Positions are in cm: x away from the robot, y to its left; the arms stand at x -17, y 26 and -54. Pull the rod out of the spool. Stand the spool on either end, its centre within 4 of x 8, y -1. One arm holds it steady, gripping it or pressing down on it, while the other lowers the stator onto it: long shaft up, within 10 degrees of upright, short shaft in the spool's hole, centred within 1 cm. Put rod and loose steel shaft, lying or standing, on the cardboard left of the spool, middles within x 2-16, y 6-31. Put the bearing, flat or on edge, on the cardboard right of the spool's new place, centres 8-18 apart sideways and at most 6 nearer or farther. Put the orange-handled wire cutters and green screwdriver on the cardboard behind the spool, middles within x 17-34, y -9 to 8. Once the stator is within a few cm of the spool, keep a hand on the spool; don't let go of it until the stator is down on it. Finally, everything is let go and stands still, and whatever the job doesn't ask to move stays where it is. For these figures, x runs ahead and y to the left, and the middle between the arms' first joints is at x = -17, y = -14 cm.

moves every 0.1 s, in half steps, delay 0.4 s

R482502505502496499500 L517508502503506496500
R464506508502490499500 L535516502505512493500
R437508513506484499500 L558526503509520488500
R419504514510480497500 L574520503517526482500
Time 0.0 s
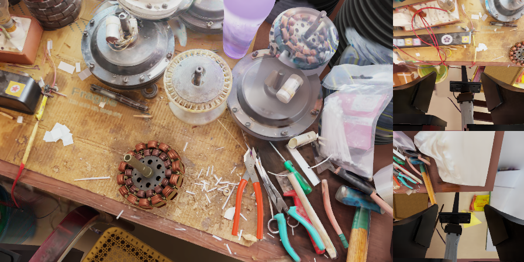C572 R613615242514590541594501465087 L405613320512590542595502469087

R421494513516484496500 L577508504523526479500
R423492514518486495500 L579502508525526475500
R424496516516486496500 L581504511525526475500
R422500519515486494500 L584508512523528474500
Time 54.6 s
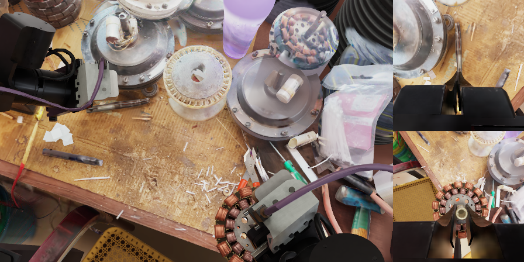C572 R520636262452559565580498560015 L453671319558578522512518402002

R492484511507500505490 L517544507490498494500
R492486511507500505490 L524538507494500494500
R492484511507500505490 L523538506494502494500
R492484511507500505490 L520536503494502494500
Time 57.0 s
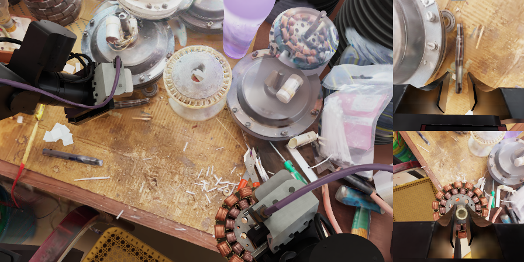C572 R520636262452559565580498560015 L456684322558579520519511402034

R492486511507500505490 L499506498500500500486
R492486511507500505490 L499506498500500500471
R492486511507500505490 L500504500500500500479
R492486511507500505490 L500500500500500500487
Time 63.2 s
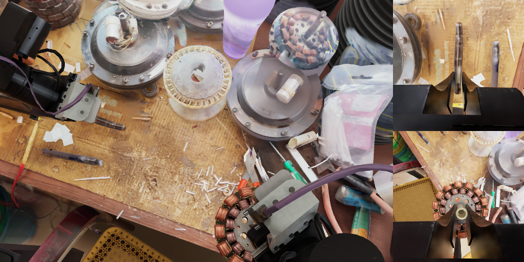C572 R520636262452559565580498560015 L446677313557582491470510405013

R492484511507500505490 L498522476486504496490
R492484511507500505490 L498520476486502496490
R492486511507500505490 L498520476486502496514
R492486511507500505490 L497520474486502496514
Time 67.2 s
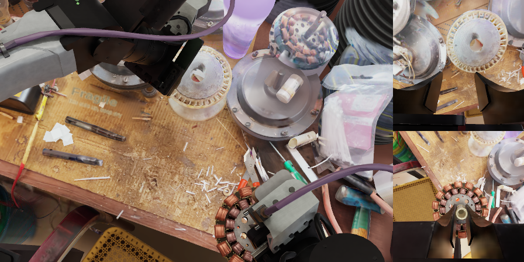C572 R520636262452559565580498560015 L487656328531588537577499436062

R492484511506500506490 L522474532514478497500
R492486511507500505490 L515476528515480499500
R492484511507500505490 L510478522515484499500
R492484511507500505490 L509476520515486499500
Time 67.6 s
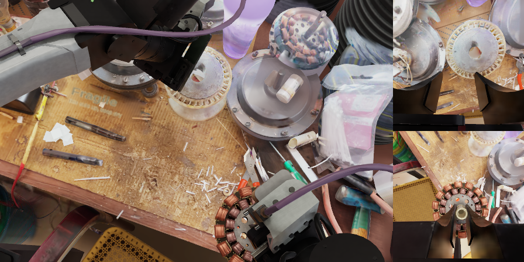C572 R520636262452559565580498560015 L489657330528588539581500441062

R492484511507500505490 L509474520515488499500
R491484509507500505490 L509474520515488499500
R492484511507500505490 L510474522515488499500
R492486511507500505490 L509478520514490497500
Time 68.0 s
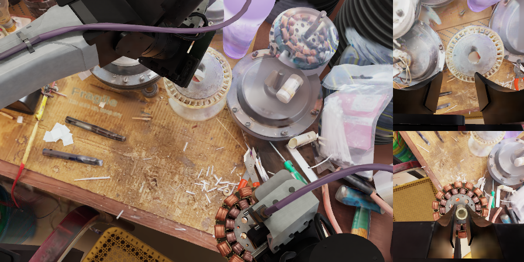C572 R520636262452559565580498560015 L491657331527588540583500445062

R492486511507500505490 L501488515511492499500
R491486509507500505490 L499496512506496499500
R492486511507500505490 L500496509
R492486511507500505490 L503496505
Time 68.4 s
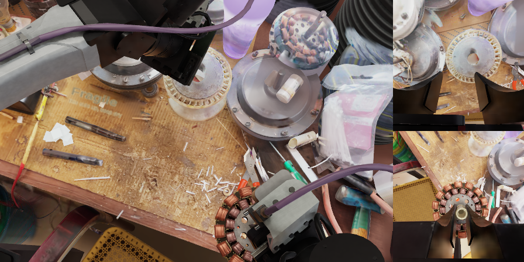C572 R520636262452559565580498560015 L492655332526586543585501447062

R492484511507500505490 L505498504
R492486511507500505490
R492486511506500506490
R492484511506500506490
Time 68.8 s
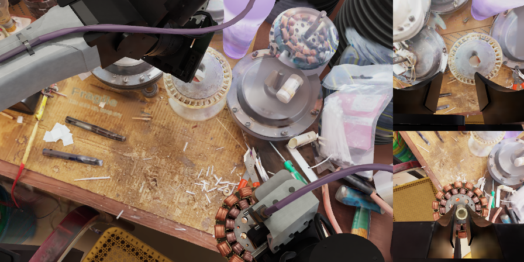C572 R520636262452559565580498560015 L491654334524585547586503449062

R491486509507500505490
R491486509507500505490 L496502497
R492484511507500505490 L496502497
R493484513507500505490 L496502497
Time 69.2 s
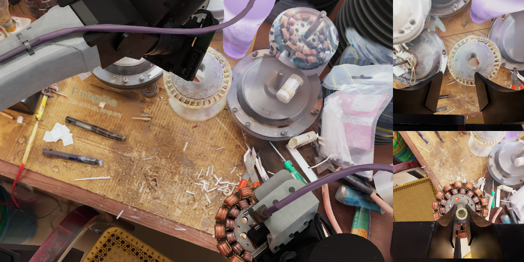C572 R520636262452559565580498560015 L492653334525584548586503449062

R492486511507500505490
R491486509507500505490
R492484511507500505490 L501496497
R492484511507500505490 L501496497
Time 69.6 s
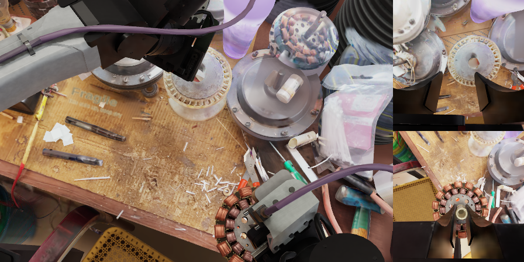C572 R520636262452559565580498560015 L492654334525584547586503449062

R492484511507500505490 L501510502498500501500
R491484509507500505490 L500522509
R492484511507500505490 L502540512
R492484511507500505490 L507558512
R492484511507500505490 L508562514496500502500
R491486509506500506490 L509558516
R492486511506500506490 L508554519
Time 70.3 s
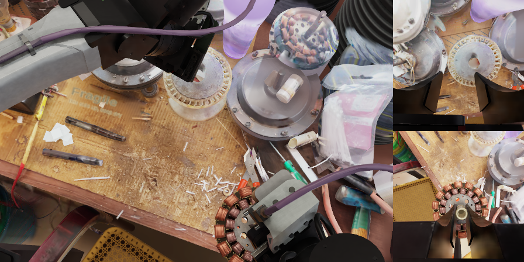C572 R520636262452559565580498560015 L492655334525584547586503449062

R492484511507500505490 L503552514
R492486511507500505490 L502540512
R492486511507500505490 L503532510
R492486511507500505490 L502526508
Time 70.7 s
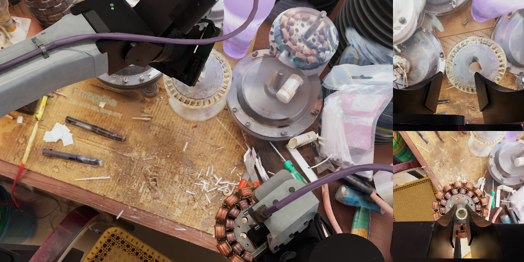C572 R520636262452559565580498560015 L493661335525585547586503450062

R492484511507500505490 L501524506
R491486509507500505490 L498526505
R492486511507500505490 L498526505
R492486511507500505490 L497522504497500504460
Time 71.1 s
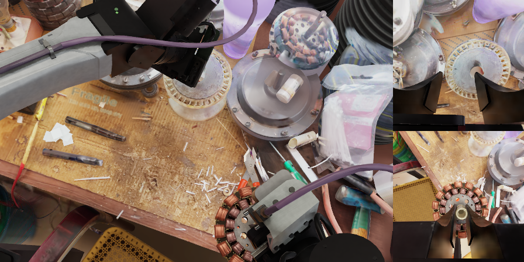C572 R520636262452559565580498560015 L493663336525584548587503450062

R492486511507500505490 L499514503499500503460
R491486509507500505490 L497506499499500503460
R492486511507500505490 L499506498499500503460
R492486511507500505490 L499506498499500503460
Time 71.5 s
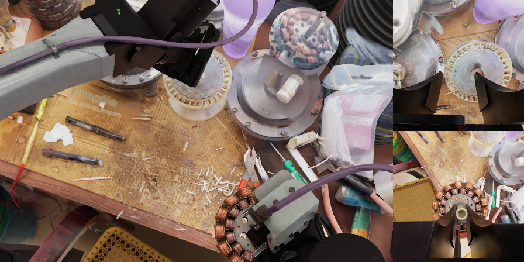C572 R520636262452559565580498560015 L493665337525585547587503450058

R492486511507500505490 L497506499
R491484509506500506490 L497506499
R492486511506500506490 L499500489
R492484511507500505490 L498496479499502503490
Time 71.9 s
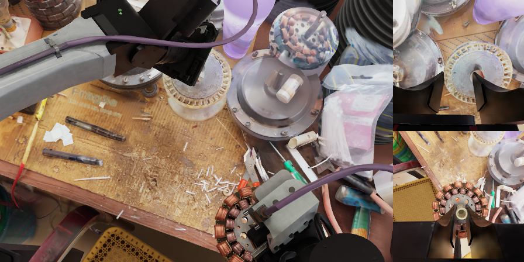C572 R520636262452559565580498560015 L493666337525585547587502450054

R492484511507500505490 L493496458
R492484511507500505490 L485498442
R492484511507500505490 L477496424
R491484509507500505490 L473496408496502505490
R492484511507500505490 L465494389492502506490
R492484511507500505490 L459492381492502506490
R492486511507500505490 L460490396492500506490
R491486509507500505490 L455488399492500506490
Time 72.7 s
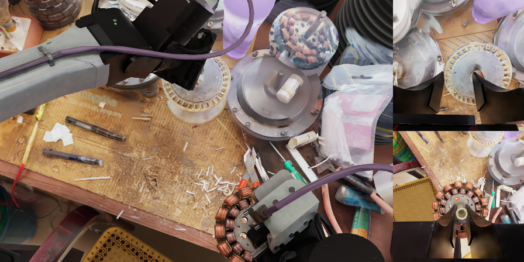C572 R520636262452559565580498560015 L493665334527582550587502451054

R492484511507500505490 L449486400494498506490
R492484511507500505490 L444484401493498504490
R492486511507500505490 L500500500500500500490
R492484511507500505490 L500500500
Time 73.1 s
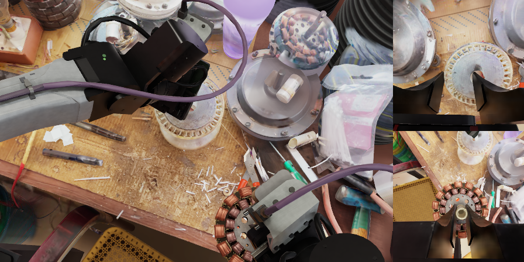C572 R520636262452559565580498560015 L490666321527583549586503449054

R492484511507500505490 L518500517
R492484511506500506490 L506500503
R491486509506500506490
R491486509507500505490
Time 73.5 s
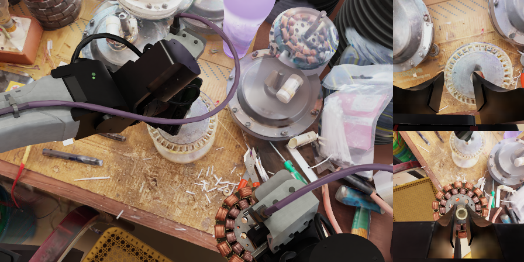C572 R520636262452559565580498560015 L488666316527583549586503448054

R491484509507500505490 L501488502
R492484511507500505490 L499474503
R492486511507500505490 L492470489
R492486511507500505490 L483464473
R492486511507500505490 L465466451497500499490
R492486511507500505490 L444468430
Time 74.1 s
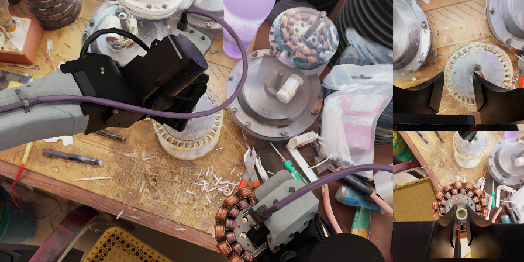C572 R520636262452559565580498560015 L490666318527583549585503448054

R492486511507500505490 L445468432
R492486511507500505490 L443468424
R492486511507500505490 L443470424497498499490
R492486511507500505490 L449470434
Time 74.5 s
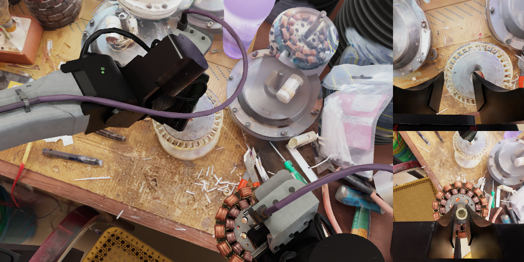C572 R519636262452559565580498560015 L489666317527583549585503448054

R492486511507500505490 L449470434
R492484511507500505490 L451470438501494497490
R492484511506500506490 L448470437501494497490
R492486511506500506490 L452472444501494497490
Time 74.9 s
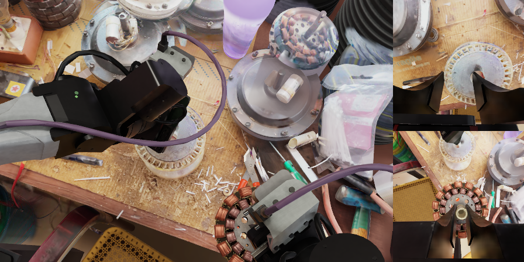C572 R519636262452559565580498560015 L481666307525585546585504447054

R491484509507500505490 L458474455501494497490
R491484509507500505490 L460476464503492496490
R492484511507500505490 L465478469503492496490
R494486510507500505490 L471478475503494496490
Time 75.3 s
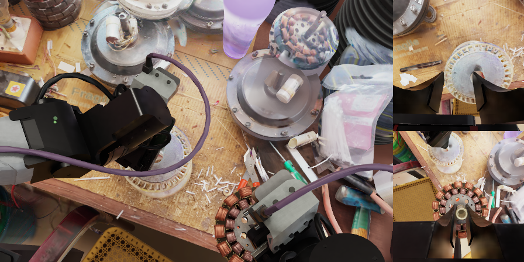C572 R520636262452559565580498560015 L475666298525586545584504446054

R492486511507500505490 L475482479501494497490
R491484509507500505490 L477488483501494497490
R492486511507500505490 L478494485501494497490
R492484511507500505490 L478500485
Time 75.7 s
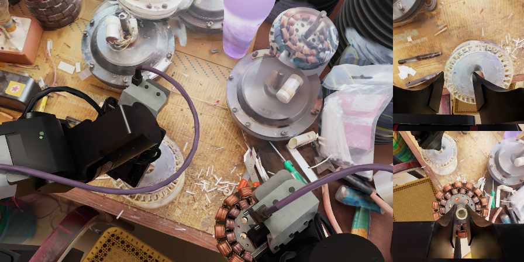C572 R520636262452559565580498560015 L472666294524586545585504447054

R492486511507500505490 L480502484
R492486511507500505490 L480502484
R492486511507500505490 L480502484
R492486511507500505490 L480502484
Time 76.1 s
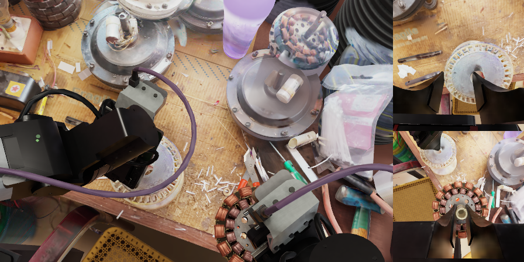C572 R519636262452559565580498560015 L472666294525586545585503448054

R491486509506500506490 L480502484
R492486511506500506490 L480502484
R492484511507500505490 L480502484
R492486511507500505490 L479502482
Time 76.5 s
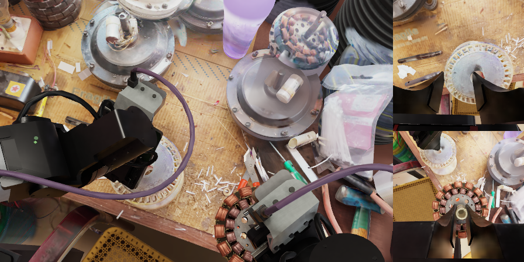C572 R519636262452559565580498560015 L472666294525585546585503448054

R492484511507500505490 L477502483
R492486511507500505490 L480504484
R491484509507500505490 L483504484
R491486509507500505490 L485502485
R492484511507500505490 L486504487
R492486511507500505490 L486504487
R492484511507500505490 L488504486
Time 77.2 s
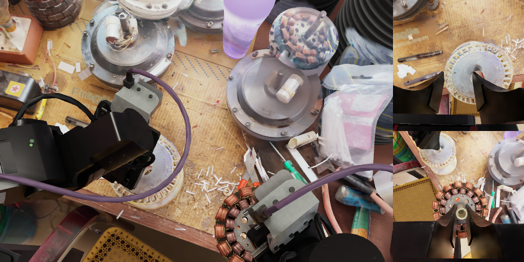C572 R519636262452559565580498560015 L471666294526584547586502449054

R492486511507500505490 L489504488
R492484511507500505490 L490504490
R492484511507500505490 L491504491
R492484511507500505490 L491504491
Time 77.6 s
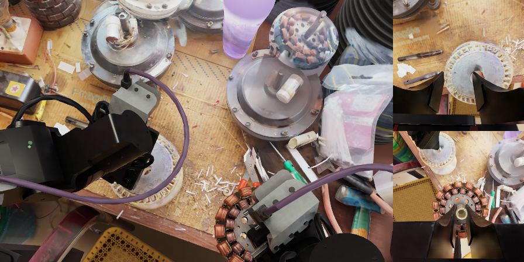C572 R519636262452559565580498560015 L471665293526584548587502450054

R492484511507500505490 L492502493
R492486511506500506490 L492502493
R491484509506500506490 L493502495
R491484509507500505490 L493502495
R491486509507500505490 L494502497
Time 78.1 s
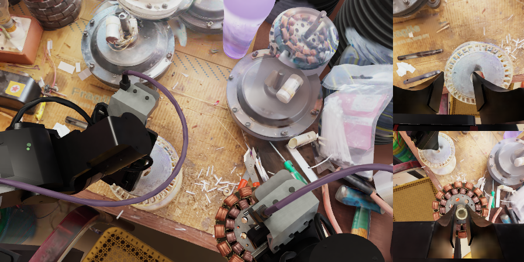C572 R519636262452559565580498560015 L471665293526584548587502451054

R492486511507500505490 L494502497
R492486511507500505490 L495502498
R492486511507500505490 L496502497
R492486511507500505490
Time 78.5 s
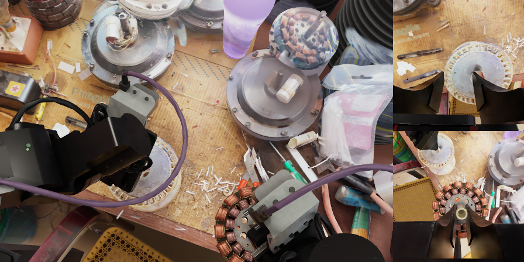C572 R519636262452559565580498560015 L470666292525584548587502450054

R492486511507500505490
R492484511507500505490
R492486511507500505490 L498502501500502500514
R492486511507500505490 L498502501500502500509
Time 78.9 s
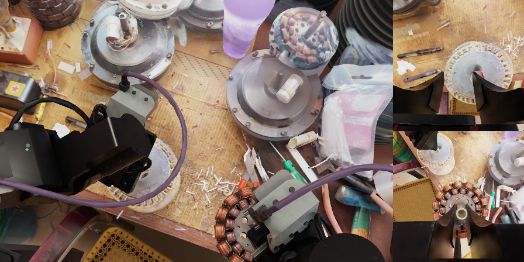C572 R519636262452559565580498560015 L470666292525585547587502450054

R492486511507500505490 L498502501500502500508
R492486511507500505490 L509490509
R492484511507500505490 L511488512506500494500
R492484511506500506490 L511488512506500494500
R491486509506500506490 L510470510504500495500
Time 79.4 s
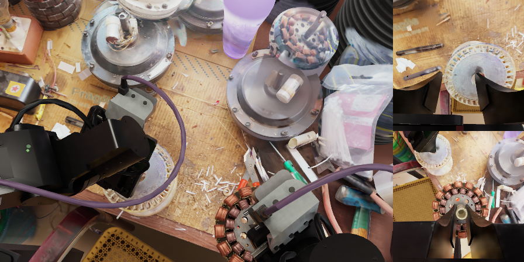C572 R519636262452559565580498560015 L468667291523586545586503450063

R491486509507500505490 L510452510504500495500
R491484509507500505490 L512438509504500495500
R492486511507500505490 L517426511505500493500
R492486511507500505490 L513432516498498476493
R492486511507500505490 L506442520494496463493
R492486511507500505490 L500452521487496450488
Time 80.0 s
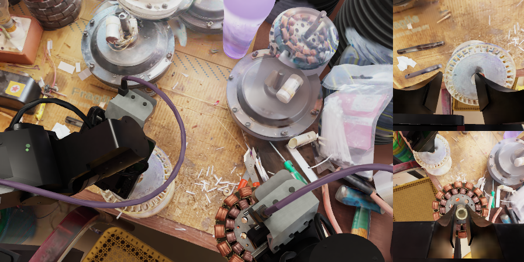C572 R519636262452559565580498560015 L467667290521587544586505449063

R492486511507500505490 L499462519481496444492
R492484511507500505490 L511470517481500440485
R492484511507500505490 L522468515483502434489
R492484511507500505490 L525466514485502431482
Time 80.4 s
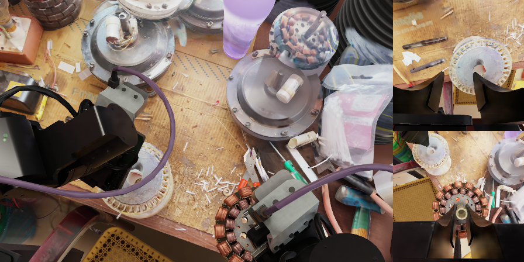C572 R519636262452559565580498560015 L463661290523589539586500449055

R492486511507500505490 L526462515486502428488
R492484511507500505490 L526458515488504427481
R492486511506500506490 L523458517489504429487
R491484509506500506490 L521456518491506428484
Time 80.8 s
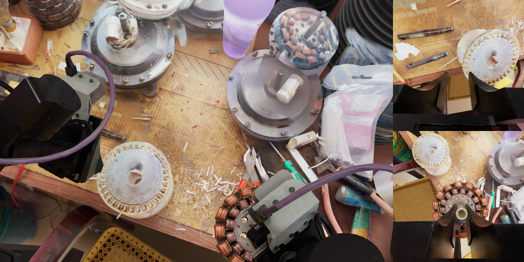C572 R519636262452559565580498560015 L455663290537589527587477456037

R491484509507500505490 L518456517493506429491
R491484509507500505490 L530470518501508438489
R492486511507500505490 L543484518509510450500
R480478518508500507490 L554496521516510462500
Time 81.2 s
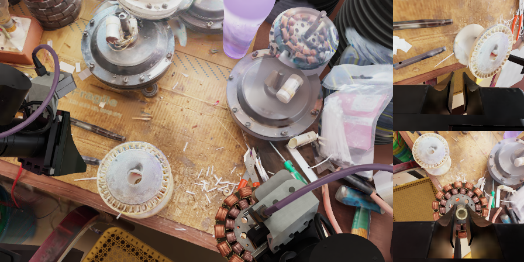C572 R519636262452559565580498560015 L451665289554582517581453465016

R462472523508498507490 L559506525518506470500
R440460537511498508490 L559512530516502475500
R418446551513496511490 L560510531517500477500
R429446545513498511490 L552494538518498479500
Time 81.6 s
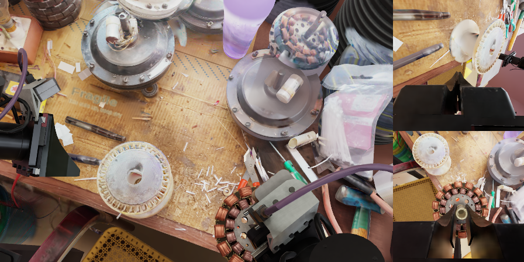C572 R519636262452559565580498560015 L449668286572569509569433473000

R432442546513500511490 L550486541518496479500
R433442548513502511490 L547484541519494481500
R440450544512504509490 L542484536517494484500
R435452544511504508490 L541488535515494485500
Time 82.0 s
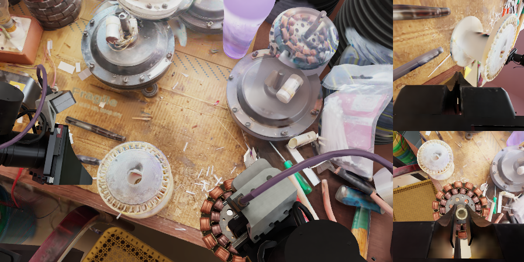C572 R513634265450559564578498563015 L453676284574567505565430471000

R432452543509504509490 L543490538515492485500
R443454542509504509490 L540490537516492487500
R440450544510504510490 L541490535516492487500
R437448543511504508490 L544490535516492487500
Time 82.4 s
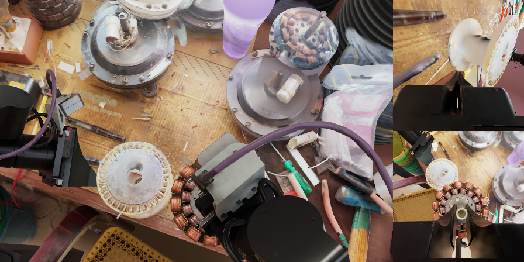C572 R503628271447554565577498564015 L456678284576565505563429469000

R442450540511504508490 L540488537516492487500
R437454539512504509490 L537494535513490486500
R438460533509504509490 L535496536515490485500
R452466528508504507490 L532494535515492485500
